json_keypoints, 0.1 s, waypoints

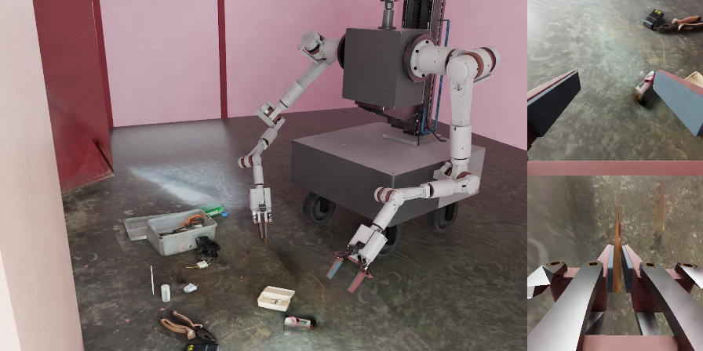R 495 -180 54, 21 45 -87, 91 -42 1, 9. L 640 401 175, 73 1 -69, 4 -100 4, 78. Base. Camera 1521 1252 955, -55 -76 -34, -81 58 0
{"right": {"points": [469.5, -234.1, 158.2, 481.7, -174.2, 53.9, 508.3, -186.4, 54.1]}, "left": {"points": [552.1, 400.2, 257.5, 641.6, 352.1, 177.0, 637.4, 449.9, 173.6]}, "base": [0.0, 0.0, 0.000]}

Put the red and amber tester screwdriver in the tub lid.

{"right": {"points": [449.8, -303.3, 167.9, 473.7, -247.4, 63.9, 490.7, -258.0, 64.0]}, "left": {"points": [552.2, 400.3, 257.5, 641.4, 352.1, 176.7, 637.4, 449.9, 173.3]}}
